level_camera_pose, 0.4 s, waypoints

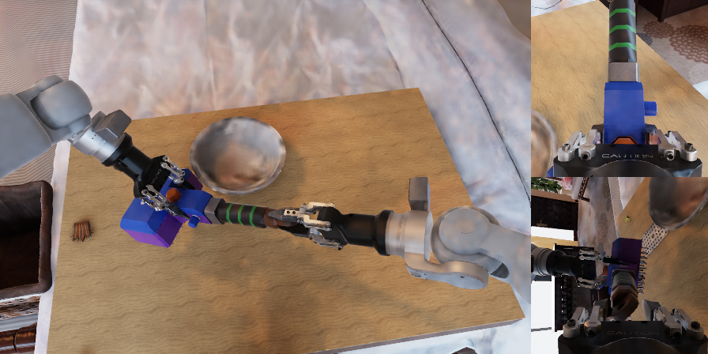R 23 654 320, -87 39 30, 39 92 -8, 43. L -142 733 386, 66 71 -26, -37 0 -93, 42. Camera 977, 0 85 53, 100 0 0
R506663330413539530539592492043 L464683347566571474463500407042

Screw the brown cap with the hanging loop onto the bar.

R518659330416541536546589504044 L465683347565571474463500407028
